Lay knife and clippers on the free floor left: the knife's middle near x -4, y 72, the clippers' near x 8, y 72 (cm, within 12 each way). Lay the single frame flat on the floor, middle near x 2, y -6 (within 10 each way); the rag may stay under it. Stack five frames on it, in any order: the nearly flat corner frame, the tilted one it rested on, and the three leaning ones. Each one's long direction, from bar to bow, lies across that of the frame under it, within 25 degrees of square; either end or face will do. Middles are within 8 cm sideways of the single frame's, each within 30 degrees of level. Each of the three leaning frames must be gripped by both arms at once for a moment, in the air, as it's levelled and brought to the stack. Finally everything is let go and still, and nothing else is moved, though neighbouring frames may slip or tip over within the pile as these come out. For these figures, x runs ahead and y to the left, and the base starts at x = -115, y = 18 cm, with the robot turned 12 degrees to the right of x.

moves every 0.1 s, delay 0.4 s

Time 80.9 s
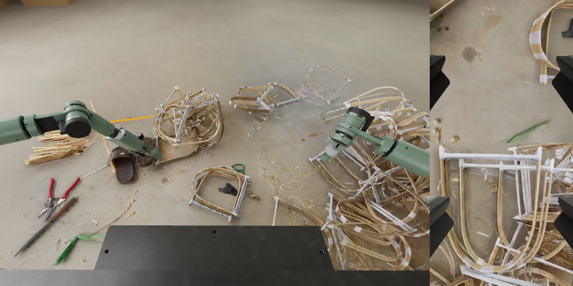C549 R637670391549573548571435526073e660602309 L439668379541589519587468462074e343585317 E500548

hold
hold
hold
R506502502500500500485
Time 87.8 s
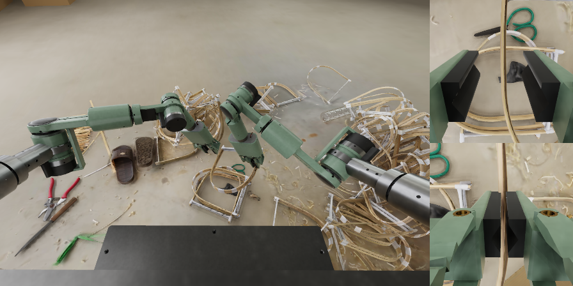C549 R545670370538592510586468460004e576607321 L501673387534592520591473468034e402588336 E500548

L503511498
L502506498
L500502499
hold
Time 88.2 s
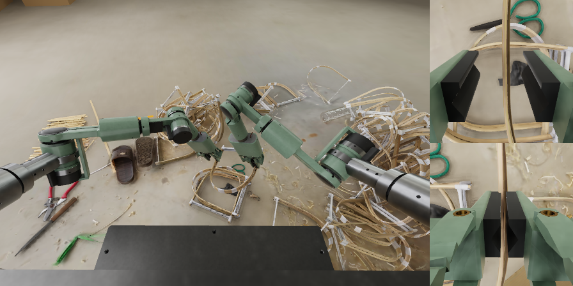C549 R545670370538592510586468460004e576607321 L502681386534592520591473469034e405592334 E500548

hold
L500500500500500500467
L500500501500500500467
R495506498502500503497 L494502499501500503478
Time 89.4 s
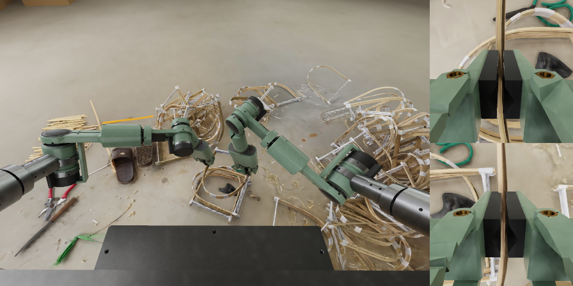C549 R536682366521596518589489455004e581617311 L493686383518594528593493464004e407594333 E500548

R500515499 L499514499
R500510499 L500510500
R500508500 L500508499
R500504500 L500505500
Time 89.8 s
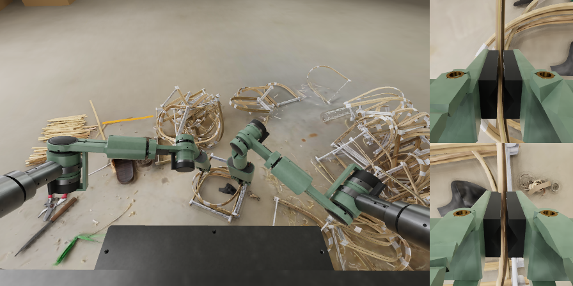C549 R532696363515597522589497454004e584624304 L490696381511594532593501463004e409597330 E500548

Re503499503
Re504499503
hold
hold
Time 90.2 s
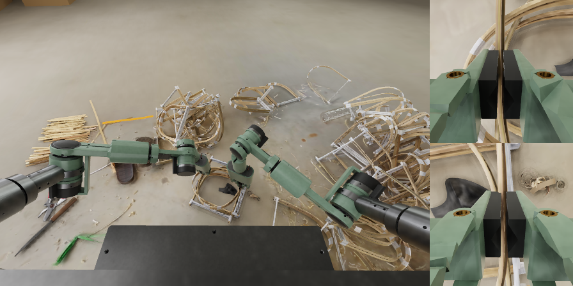C549 R532699364515596522589497454004e584625303 L490699381511594532593501463004e410599329 E500548

R500500500500500500540 L500500500500500500540
R500500500500500500540 L500500501500500500540
R500494501500500500540 L500495501500500500540
R500489500500500500540 L501489500500500500540
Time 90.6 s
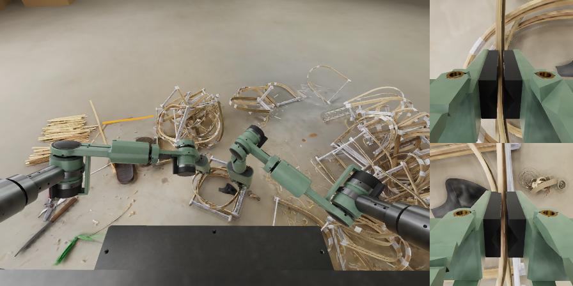C549 R532699364515596522588497453004e585625304 L490700381511594532593501463004e410599329 E500548

R500480500500499499532 L500481500500502500532
R500472500500498498521 L500473501501503500521
R509461503501495497508 L502461499502507500508
R517453505501493495500e513487522 L504452496502511500500
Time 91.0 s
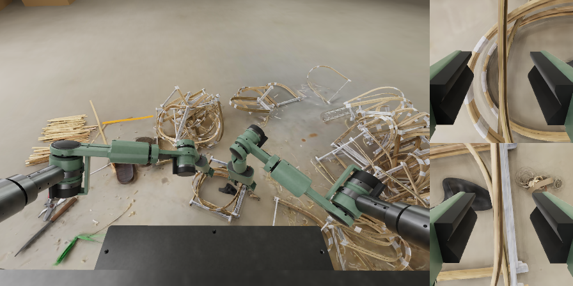C549 R533698363515596521588496453048e585624304 L489699381510594532593502463049e409599330 E500548

R536465509501492493500e525489521 L508455491503517501500
R550478513501490491500 L512460485505523501500
R557489512501491491500 L514468482505524501500
R558495512501491491500 L514476481505524501500
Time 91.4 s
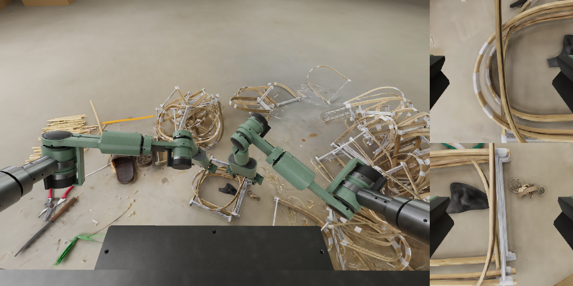C549 R536684363518596523590493458073e587622308 L490685380513594532589503455074e405593333 E500548

R560497512501490491500 L516480480505524501500
R560497513501490491500 L515482480504523501500
R560497513501491491500 L515482480504523501500
R559496512501491491500 L515483480505524501500
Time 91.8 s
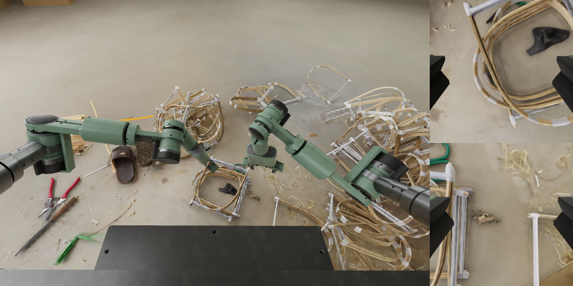C549 R556675369526593528594482471073e601619315 L495669372523592532568509428074e399585338 E500548

R559496512501490491500 L516483479505524501500
R559496513501490491500 L516483479504523501500
R560497512501491491500 L515482480504524501500
R560497512501491491500 L515482480505524501500
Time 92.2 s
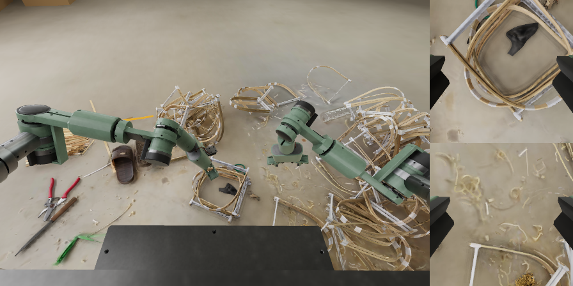C549 R582673375534588534594470485073e621617315 L501662363532590529537516408074e397579340 E500548

R560496512501490491500 L515483480505522501500
R559496512501490491500 L515484480504522501500
R558496511501491492500 L512486484503518501500
R557496511501491492500 L510488488503514501500
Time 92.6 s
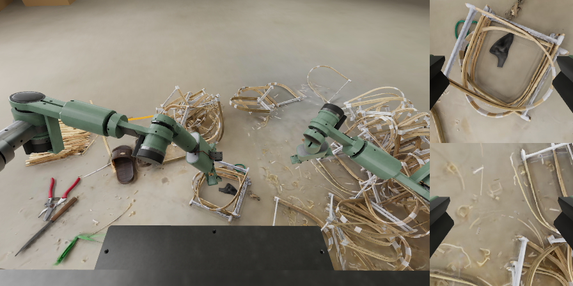C549 R607671380539582541590457499073e642612312 L508654354540589521500523403074e397572343 E500548

R546497509500493493500 L508491490502512501500
R534498506500495495500 L507492491502510500500
R530498506501495496500 L505495495501505500500
R530499505501495495500 L502498499
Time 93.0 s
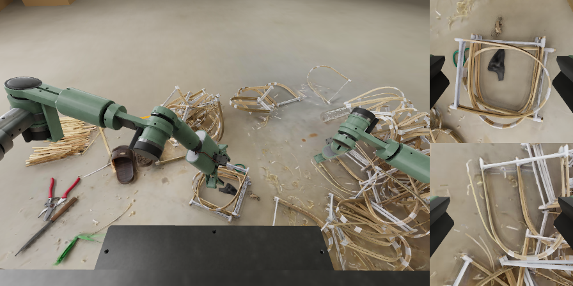C549 R635669386543576549582445513073e662604304 L513648346544589514468530410074e400564345 E500548

R517499503500497497500
R504500500e504494501
hold
hold
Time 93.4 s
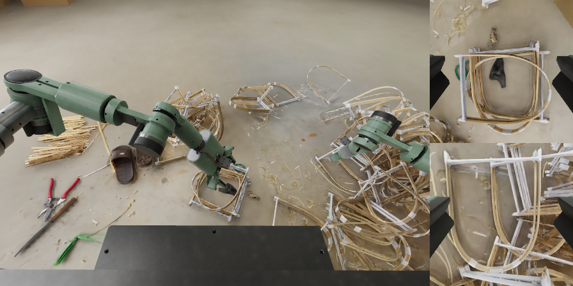C549 R648669389544572553577439519073e671599299 L515646343545589511460531414074e401561346 E500548

hold
hold
hold
hold
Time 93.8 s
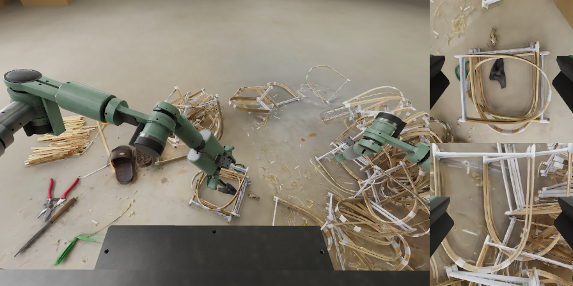C549 R650669389545572553576438520073e674597298 L515645343545589511460531414074e401561346 E500548

R506503503500500500485
R512506505500501501485
R522510508500502501489
R530513511
R539516514499502501500
R545519516499503502500
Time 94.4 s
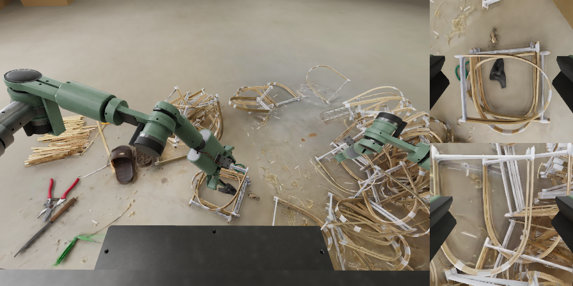C549 R652670390544572553577439519057e675596298 L515645343545589511460531414074e401561346 E500548

R542523515
R538527513500502501500
R527526509
R518523506
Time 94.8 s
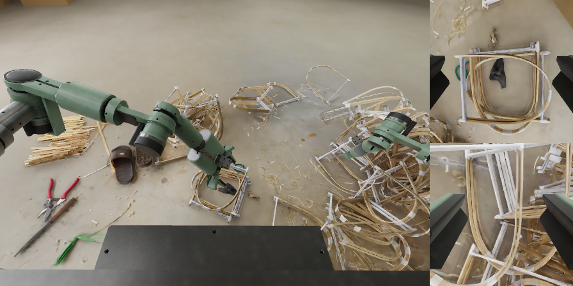C549 R668676397544573552578440518056e677594296 L515645343545589511460531414074e401561346 E500548

R511517503
R507511502
R503506501
hold
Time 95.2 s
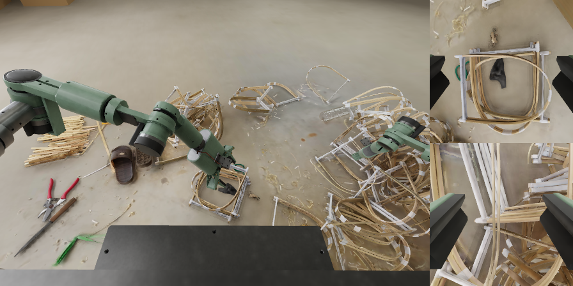C549 R681687401545574551579441516056e677595295 L515645343545589511460531414074e401561346 E500548

hold
hold
R501507500500500500460
R501514501500500500460
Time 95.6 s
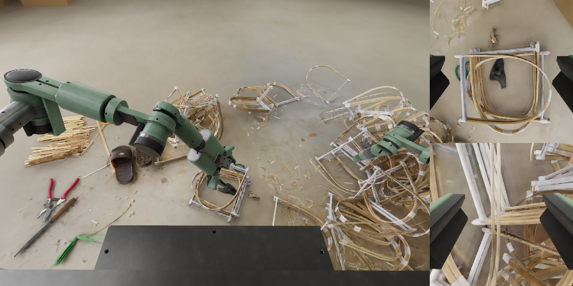C549 R683690402545574551579441516056e676596295 L515645343545589511460531414074e401561346 E500548

R501509500500500500460
R500502500500500500474
R500500500500500500493
hold
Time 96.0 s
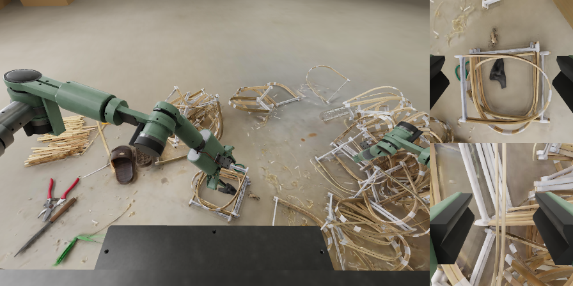C549 R683692402545574551579441516037e676597295 L515645343545589511460531414074e401561346 E500548

R497496505500499500500
R493492511501498500500
R488485518502498501497
R483479524503499501497
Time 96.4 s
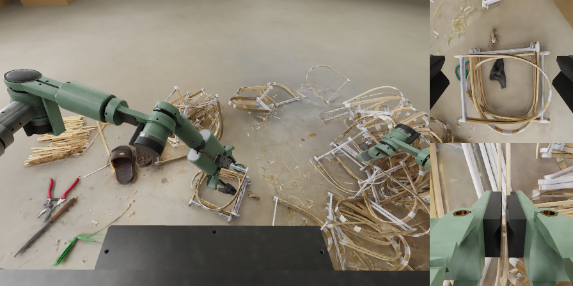C549 R683693402545574551580441515004e675598296 L515645343545589511460531414074e401561346 E500548

R474472529502499501497
R466468531501498501497
R454475519500496501497
R445484506499494502497
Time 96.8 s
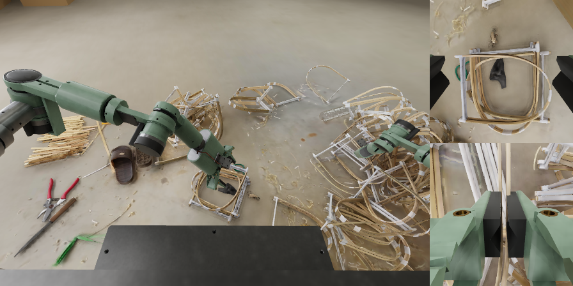C549 R680689407543573553579441516004e674597298 L515645343545589511460531414074e401561346 E500548

R442490498498493502497
R442494492497492502497
R441495491497492502497
R441495491497492502497
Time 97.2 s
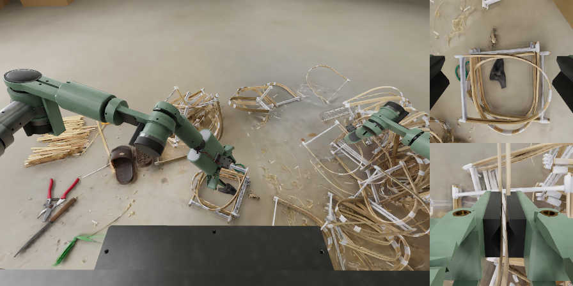C549 R660677416539574556579443521004e668596306 L515645343545589511460531414074e401561346 E500548

R440495490497491503497
R441495490498492503497
R442495491497492502497
R441495491497491502497
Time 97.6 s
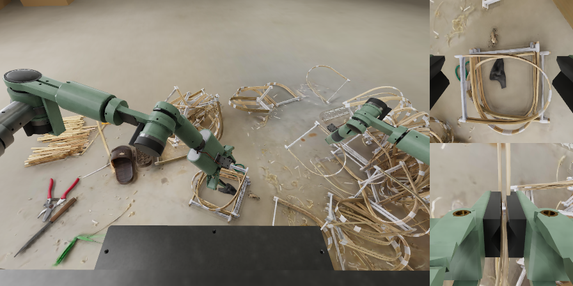C549 R635675413530577556577446533004e663598310 L515645343545589511460531414074e401561346 E500548

R440494491497490503497
R440495490497490503497
R441495490497490503497
R440495490496490503497
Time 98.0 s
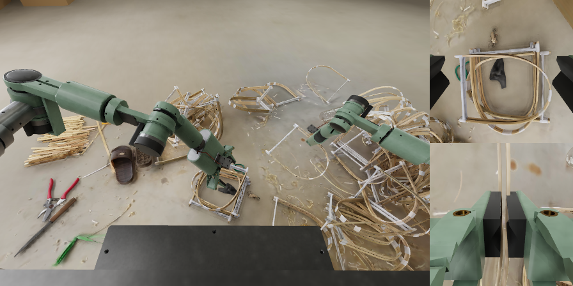C549 R609672409519580556574450545004e655600315 L515645343545589511460531414074e401561346 E500548

R440494490496490503497
R440494490496489503497e468509509
R440494491497489503497e466510507
R440495490497490503497
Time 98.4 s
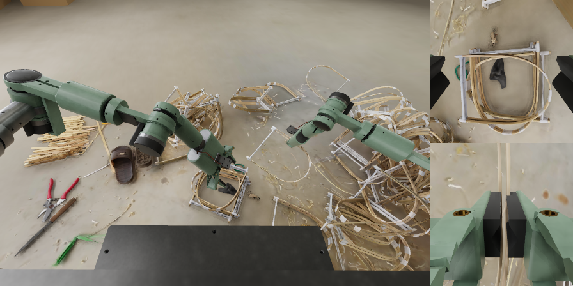C549 R587670405509584554569455558004e646602320 L515645343545589511460531414074e401561346 E500548

R441496489496490503497
R441494490496490503497
R450495491497492502497e466506503
R459496493498493502497e470509499
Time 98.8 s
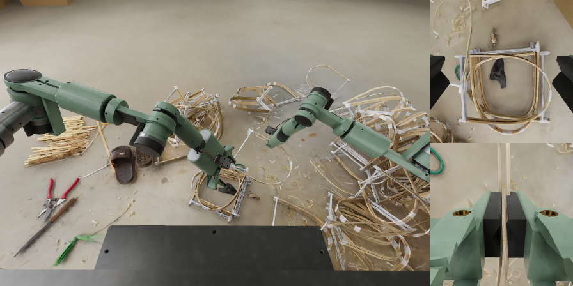C549 R558668400495587549558462572004e631604325 L515645343545589511460531414074e401561345 E500548

R469497494498495502497
R475498495498496502497
R487499498
R496500499e495505497
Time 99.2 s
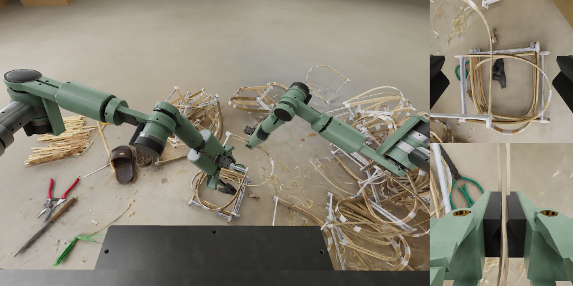C549 R538666397487589545550467580004e619604328 L515645343545589511460531414074e401561345 E500548

Re496505496
hold
hold
hold
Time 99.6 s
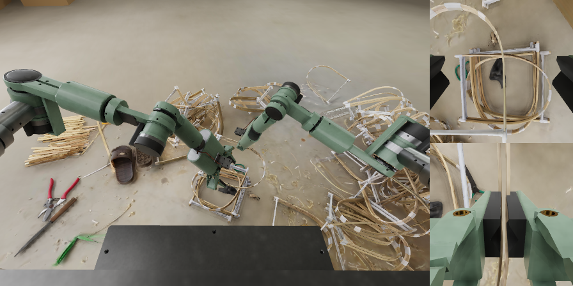C549 R530665395483589542547470583004e613605328 L515645343545589511460531414074e401561346 E500548

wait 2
L498507503500500500461
L496513506500500500461
L494523510500499500470
L492531514500498500490
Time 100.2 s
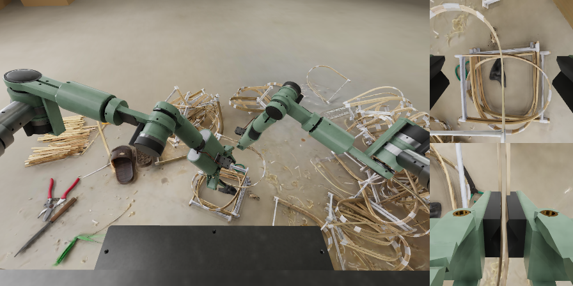C549 R530665395483589542547470583004e612606327 L515645343545589511460531414074e401562345 E500548

L490540516500498501505
L489545518
L494542515
L499537512
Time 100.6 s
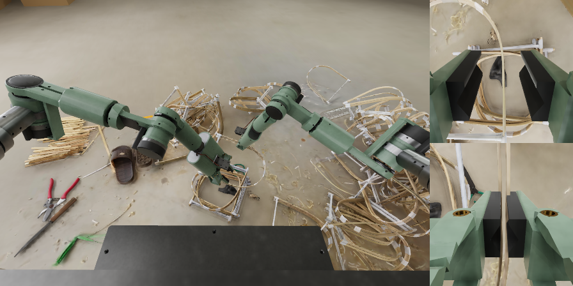C549 R530665395483589542547470583004e612606327 L514652346545589511460531413031e400565345 E500548

L501528508
L502520505
L502515503
L502512503
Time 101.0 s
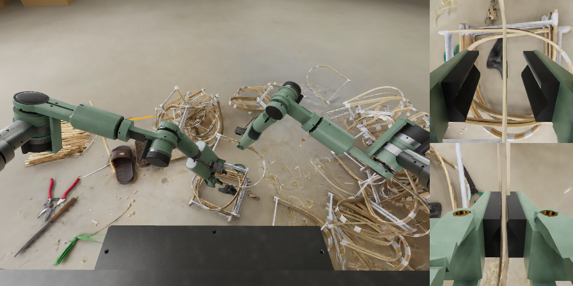C549 R530665395483589542547470583004e612606327 L510670354544589512462531413033e398574342 E500548

L501506501
hold
hold
hold
